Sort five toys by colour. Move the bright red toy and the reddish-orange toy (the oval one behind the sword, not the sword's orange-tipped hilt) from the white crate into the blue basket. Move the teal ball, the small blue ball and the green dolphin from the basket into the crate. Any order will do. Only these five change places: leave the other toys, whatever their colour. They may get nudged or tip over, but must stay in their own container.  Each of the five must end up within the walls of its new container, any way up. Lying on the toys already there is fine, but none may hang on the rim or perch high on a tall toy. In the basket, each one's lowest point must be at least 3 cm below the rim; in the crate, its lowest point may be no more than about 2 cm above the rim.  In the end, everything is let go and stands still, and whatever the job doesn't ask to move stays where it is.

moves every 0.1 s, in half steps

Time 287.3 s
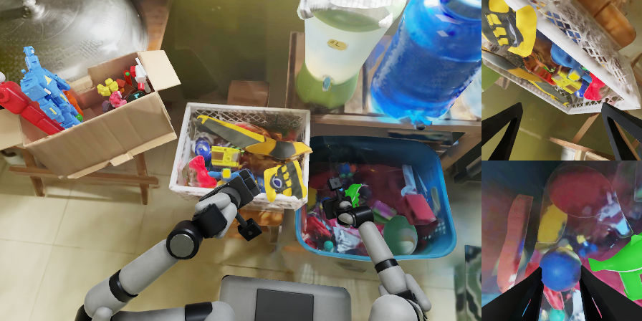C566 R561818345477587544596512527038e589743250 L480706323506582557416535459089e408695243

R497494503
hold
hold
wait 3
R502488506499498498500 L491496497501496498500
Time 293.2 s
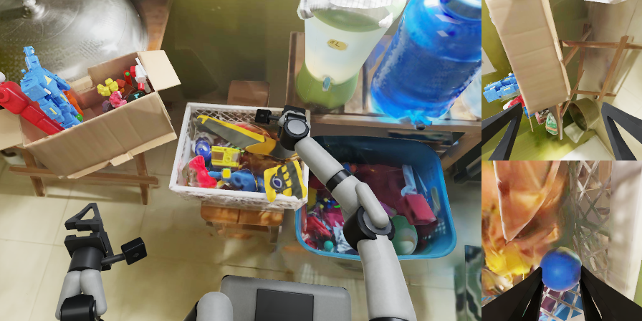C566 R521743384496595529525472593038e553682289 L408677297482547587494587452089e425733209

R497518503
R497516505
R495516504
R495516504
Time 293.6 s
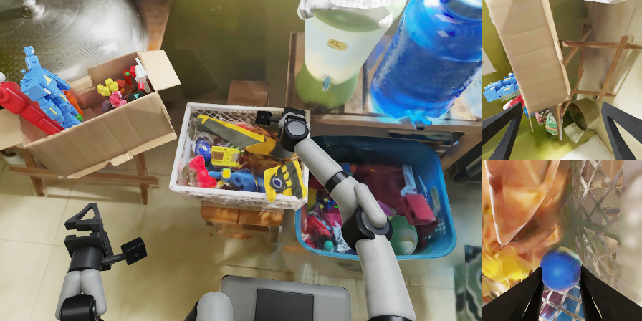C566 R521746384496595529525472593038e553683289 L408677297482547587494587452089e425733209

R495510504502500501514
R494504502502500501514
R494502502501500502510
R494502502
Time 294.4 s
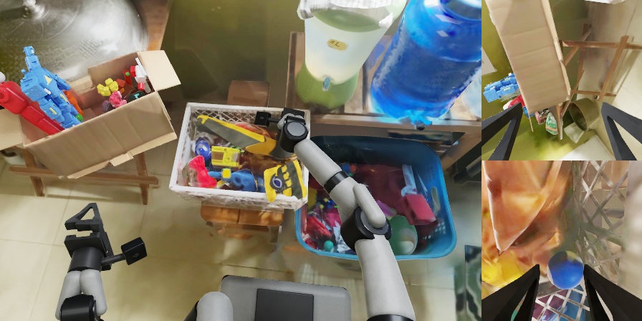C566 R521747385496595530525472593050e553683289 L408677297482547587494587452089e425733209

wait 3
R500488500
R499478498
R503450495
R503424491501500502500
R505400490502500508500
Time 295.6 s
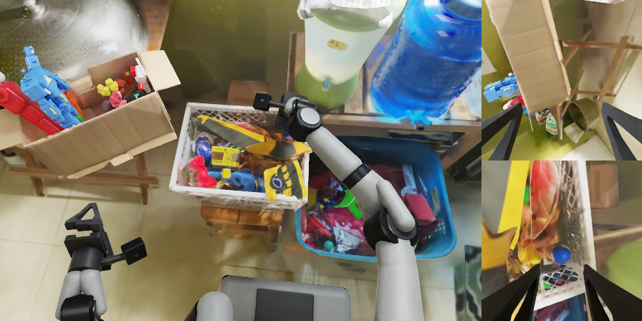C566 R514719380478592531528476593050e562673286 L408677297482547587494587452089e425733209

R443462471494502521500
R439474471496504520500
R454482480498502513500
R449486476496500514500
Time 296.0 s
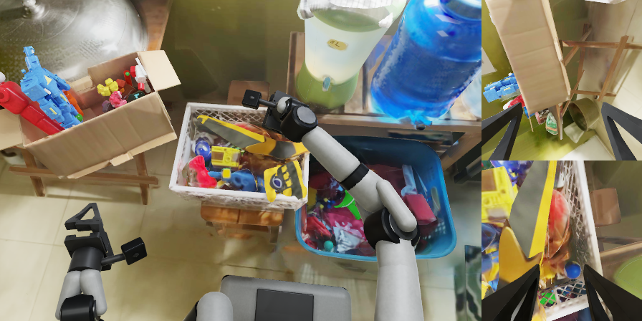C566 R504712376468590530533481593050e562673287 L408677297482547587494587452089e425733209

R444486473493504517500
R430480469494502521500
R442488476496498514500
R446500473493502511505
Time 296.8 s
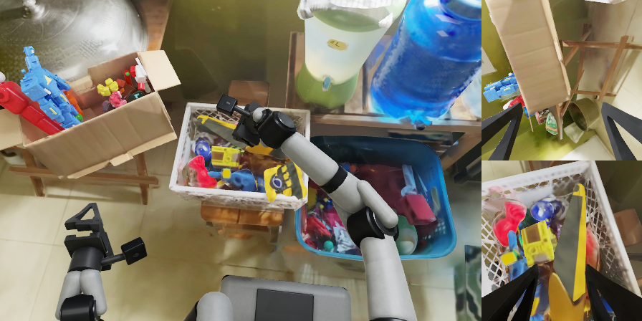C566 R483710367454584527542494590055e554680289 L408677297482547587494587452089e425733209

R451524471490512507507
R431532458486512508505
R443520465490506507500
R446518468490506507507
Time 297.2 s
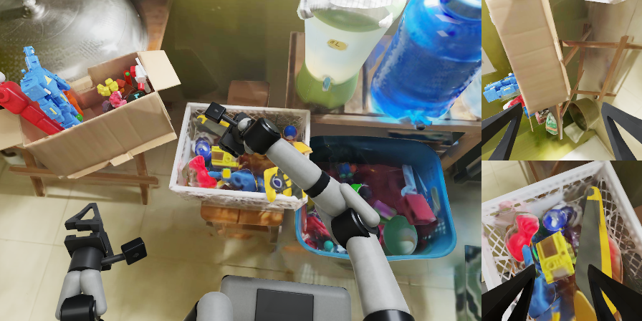C566 R473715362452584526550501587061e547687290 L408677297482547587494587452089e425733209

R446524468488512508507e460528500
R435534459486512508500e451538496
R450524465489506505500
R460520472491506505506
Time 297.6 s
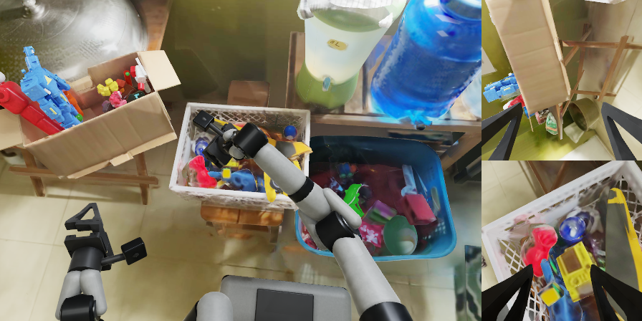C566 R463719357450583525556509582066e539693290 L408677297482547587494587452089e425733209

R466520477491508505506
R463522476491506505500
R469516480492506502500
R479514486494506502500e484502496
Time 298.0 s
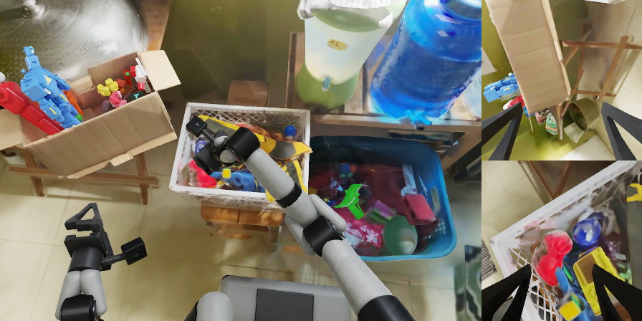C566 R457723353449583524560515579070e533698288 L408677297482547587494587452089e425733209

R483510486494504502500e494496500
R494506494
R495504497
R487504491
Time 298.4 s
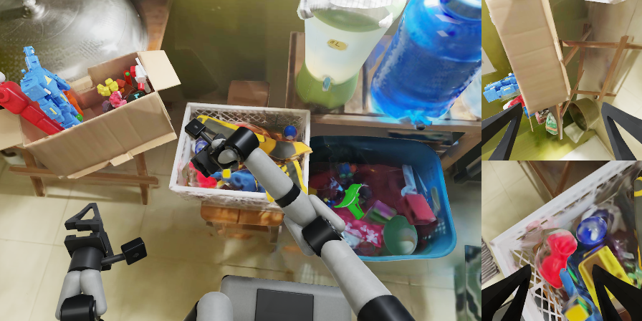C566 R456724352449583523561516577070e532698288 L408677297482547587494587452089e425733209

R484504490497502503500
R484506488
R486506490e498492501
R491504492e503486503
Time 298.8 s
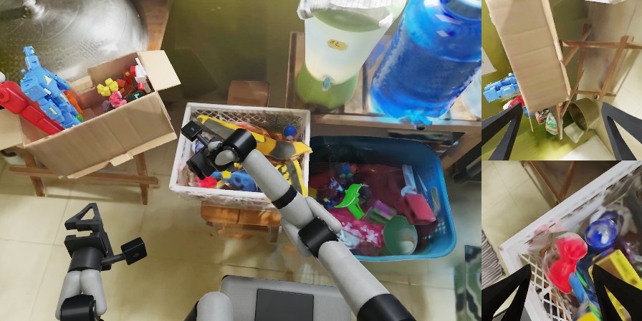C566 R452725350447582522562519576070e531699288 L408677297482547587494587452089e425733209

hold
R504504499
R504506499
R504506499
R502504499
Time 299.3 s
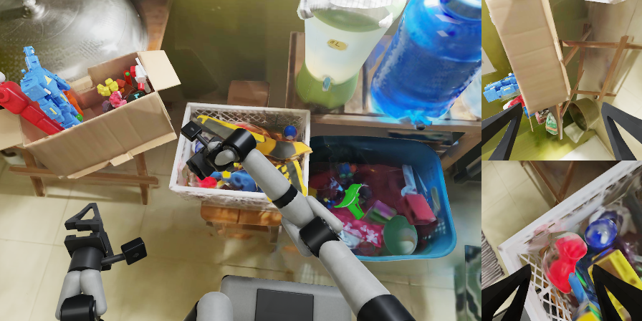C566 R453725350448582522562519576070e531698288 L408677297482547587494587452089e425733209

hold
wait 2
R499508502498504499500
R495516504498508499500
R485530505498512499500
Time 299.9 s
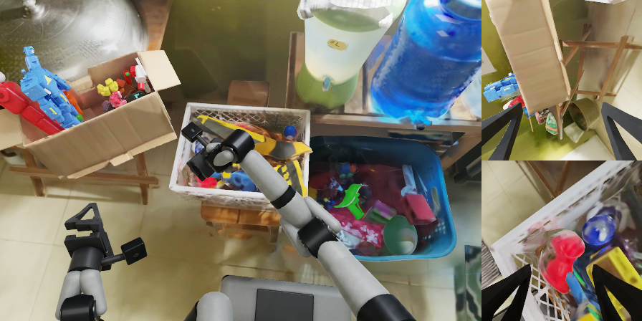C566 R453728351451584524565517574070e530699287 L408677297482547587494587452089e425733209

R478538509498516501500
R481546508498516501500
R483544505499514502500
R486536502499510502500e498500499
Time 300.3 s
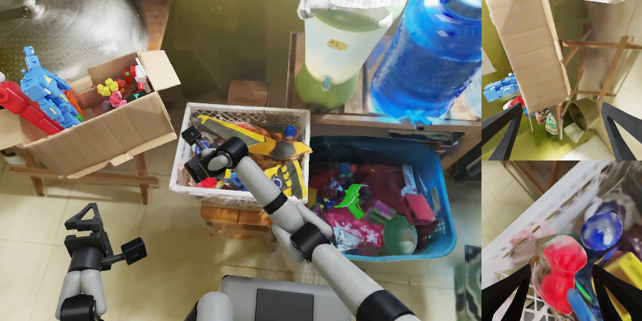C566 R450737353453584528572518567070e526703286 L408677297482547587494587452089e425733209

R490532501498506501500e502492501
R497518503
R499510504
R496504501501500502460
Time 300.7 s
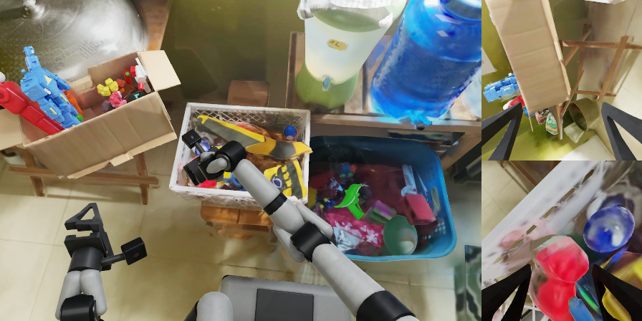C566 R449741353454584528573519565064e526702286 L408677297482547587494587452089e425733209

R496502501500500500460
R498500501500500500460
R500500500500500500460
R500500500500502500460
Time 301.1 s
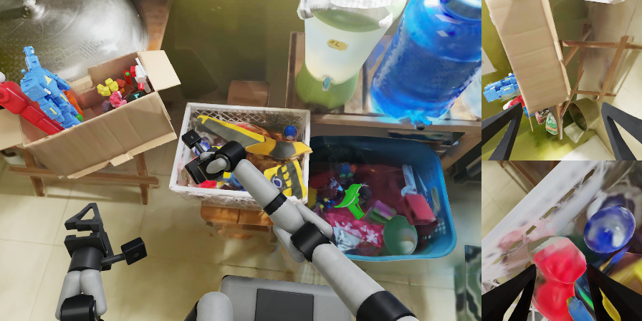C566 R449741353454584528573518565058e526702286 L408677297482547587494587452089e425733209

R500496500501500502490
R503496503
R505488503501496502490e512482507
R507482504500492500490e515474508
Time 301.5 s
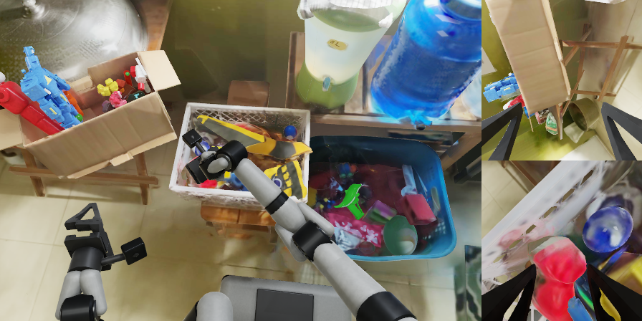C566 R450741353453584527572519567058e528701286 L408677297482547587494587452089e425733209

R508466506502492501490
R505456503502492501490
R504442501504488505490
R504430499506486506490e524458510
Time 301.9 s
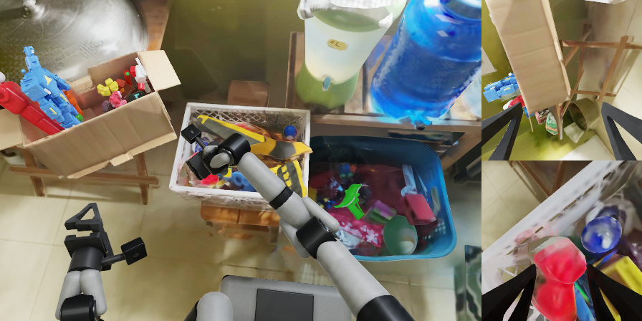C566 R451732353450583525567519572058e530696288 L408677297482547587494587452089e425733209

R512418498509482508490e539456511
R518410499512478511490
R520412496510476514490
R521424494508476512490
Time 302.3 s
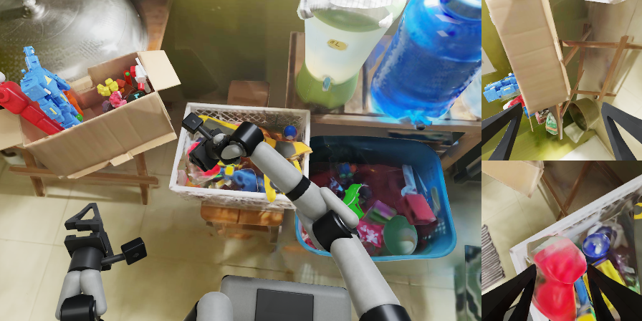C566 R453716352439576521553520582058e539689290 L408677297482547587494587452089e425733209

R517446495508484506490
R513462500507490504490e529464500
R504482499503494503490e516474499
R502488499
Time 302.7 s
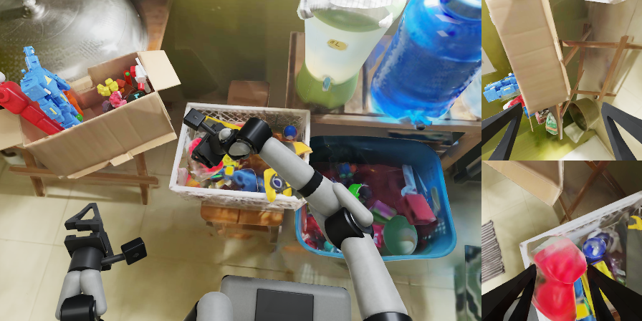C566 R455709352436574520547518587058e544683290 L408677297482547587494587452089e425733209

hold
R498496499
R497496497
R495496497
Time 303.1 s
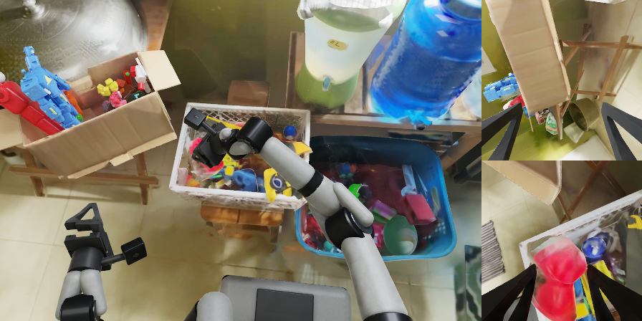C566 R455709352436574519547518586058e544683290 L408677297482547587494587452089e425733209

hold
hold
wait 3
R507498502504498499490
R516496504508496498490
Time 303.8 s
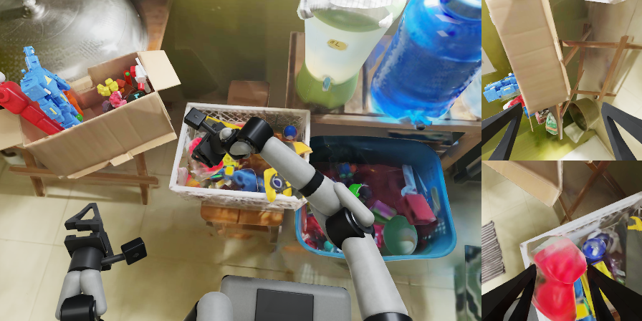C566 R456709352435573519546518587058e546683290 L408677297482547587494587452089e425733209

R536494510518488497490
R553492515524484495490
R572492524529482493490
R582490528533482492490
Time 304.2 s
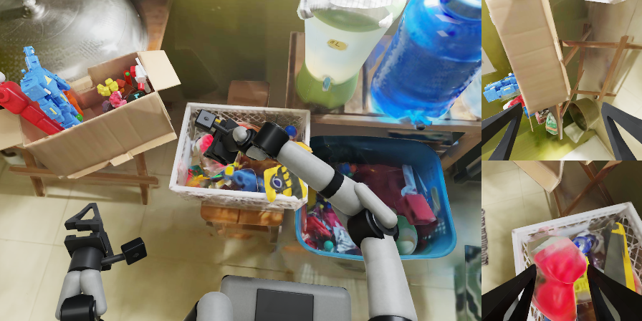C566 R465707354433571523534502594058e557681289 L408677297482547587494587452089e425733209

R584490523526486490490
R586490520520490490490
R563492514514494492490
R563496508506498492490
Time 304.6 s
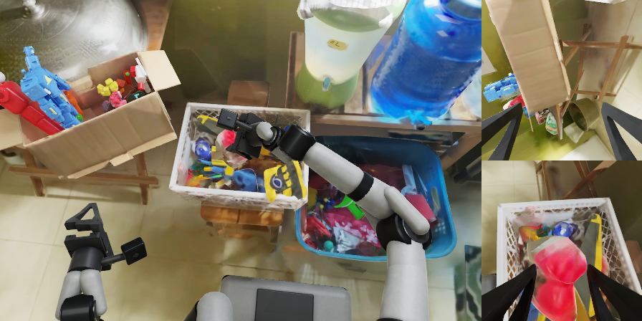C566 R479705357435571527527489596058e570677285 L408677297482547587494587452089e425733209

R568494502502500491490
R579490505502502491490
R555494508502504493490
R551496503502504493490
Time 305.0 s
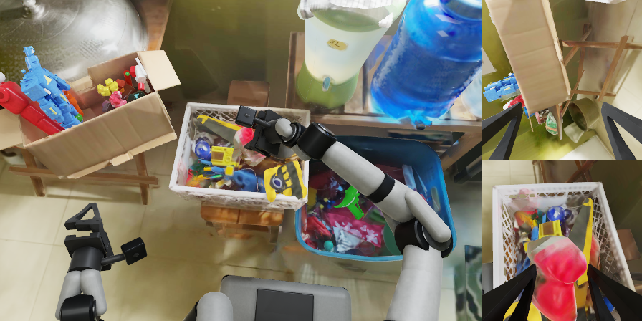C566 R490703357438574527528488595058e578674282 L408677297482547587494587452089e425733209

R560496498500502492490
R582494502499504490490
R563496508500506492490
R557496503500504492490
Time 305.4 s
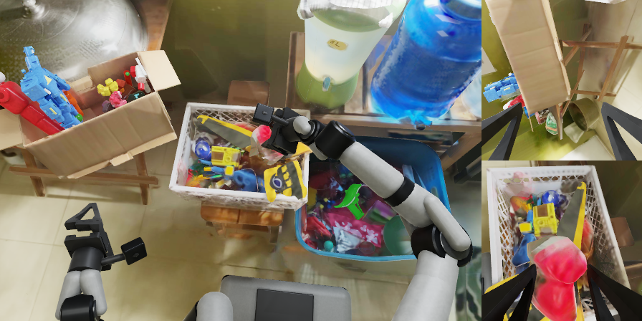C566 R502702357442577528529488595058e584670278 L408677297482547587494587452089e425733209

R562494498499502490490
R583492504499506490490
R562494506500506492490
R557496502500504492490
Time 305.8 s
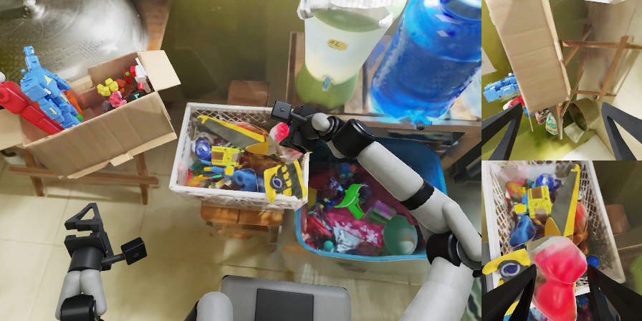C566 R514700357447580528531488594058e589667273 L408677297482547587494587452089e425733209

R563496500500502492490
R583492504499506490490
R564494506500506492490
R557498503500504492490
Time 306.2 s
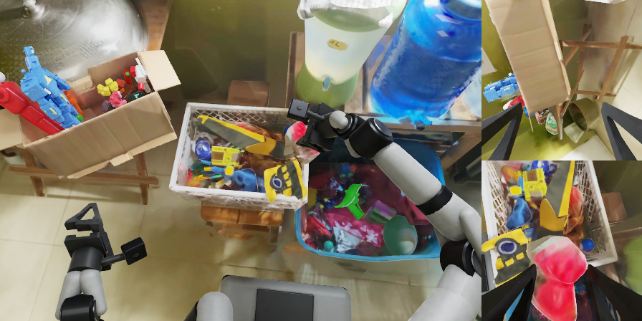C566 R525699357451582527532488594058e592664269 L408677297482547587494587452089e425733209

R568504502500504492490
R587506503499506490490
R562502504500506492490
R552514501498504494490
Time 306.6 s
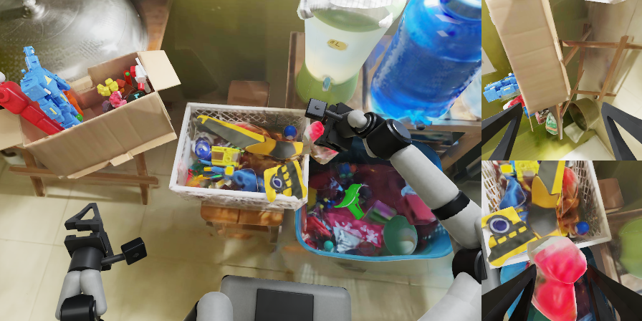C566 R537700357455585528533488593058e596662264 L408677297482547587494587452089e425733209

R558528497498502494490
R579540497496504493490
R576546496496502493490
R565554493496500495490
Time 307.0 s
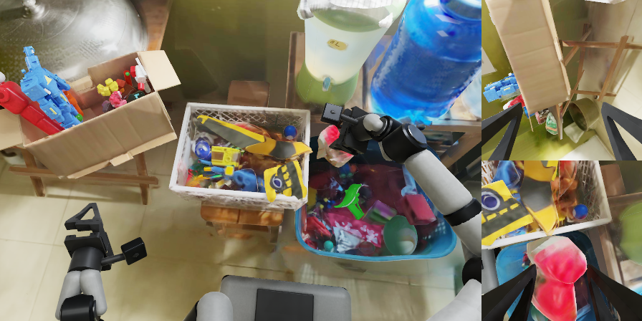C566 R549706356457586527533488593058e600663260 L408677297482547587494587452089e425733209

R564556491496502495490
R548542492496502495490
R546540492
R550548491497498497490
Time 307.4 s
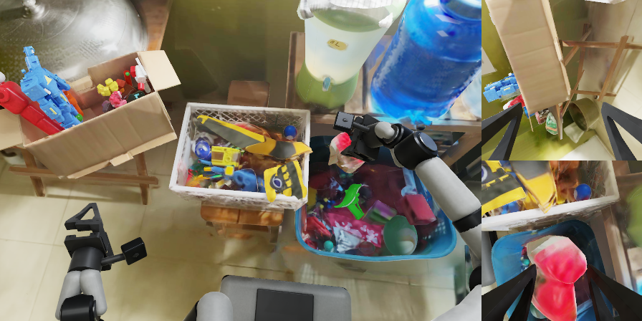C566 R557713355458587526533488594058e603665257 L408677297482547587494587452089e425733209

R564554491496500495490
R548546492494502495490
R543548489495502497490
R542556485495498497490
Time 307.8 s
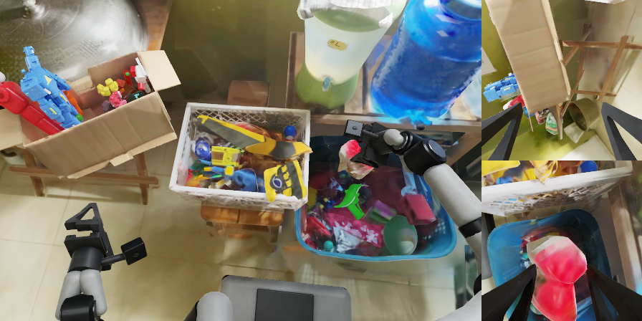C566 R565722353459588523532490594058e606668255 L408677297482547587494587452089e425733209

R551566482494498495490
R537552485493500496490
R528550483494500500490e513524494
R523556478494496500490e514528492
